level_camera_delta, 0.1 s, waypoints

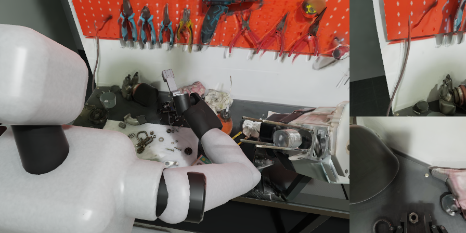R -29 735 782, -22 68 70, 95 -1 30, 24. L -457 556 725, 40 27 88, 91 2 -42, 70. Camera 769, 0 72 69, 100 0 0

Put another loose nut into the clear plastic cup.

R497507506501501501500
